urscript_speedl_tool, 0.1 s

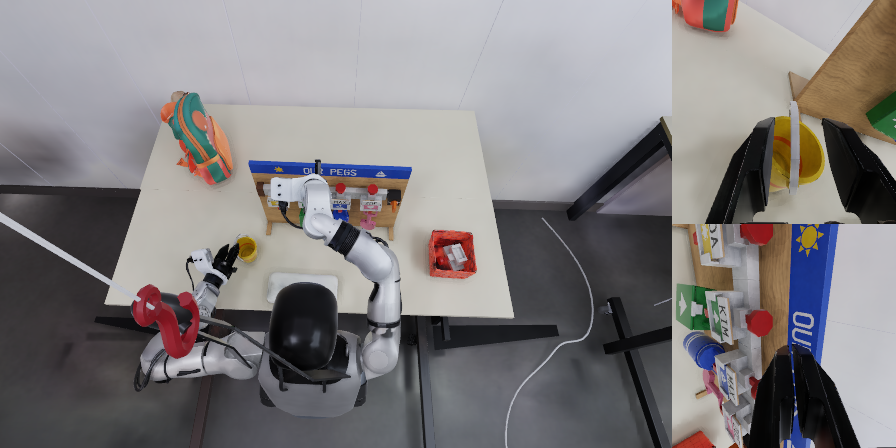R -58 741 497, -15 71 69, 1 -70 71, 0. L -289 969 422, 27 21 94, 86 -49 -14, 31. Camera 1069, 1 89 46, 100 -1 0

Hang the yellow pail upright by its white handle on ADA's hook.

speedl(in_tool([0.000, 0.000, 0.000, 0.00, 0.00, 0.00]), a=5) # right
rq_move(255) # right
speedl(in_tool([0.002, 0.005, 0.029, -0.01, 0.00, 0.05]), a=5) # left
rq_move(159) # left
